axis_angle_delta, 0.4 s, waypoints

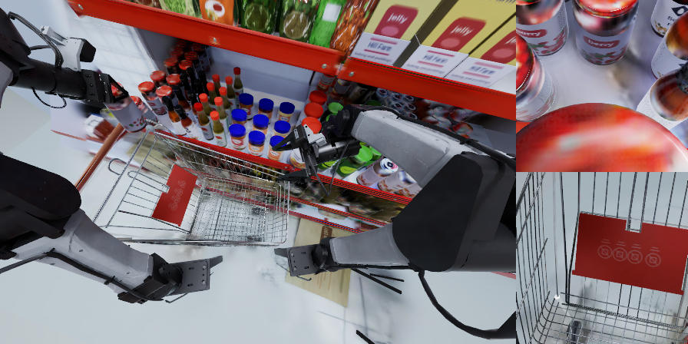R 259 -104 198, 1 94 -35, 100 0 2, 93. L 510 365 245, 68 -17 -72, -22 -98 3, 71. Camera 57 1 555, 44 -10 -89, -12 -99 6

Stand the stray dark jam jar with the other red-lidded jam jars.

right position: -0.2 -0.1 -0.2; rotation: -0.26 0.87 -0.43 0.6; gripper: 9.4
left position: 0.6 1.1 1.5; rotation: 0.35 -0.74 0.58 4.1; gripper: 3.0
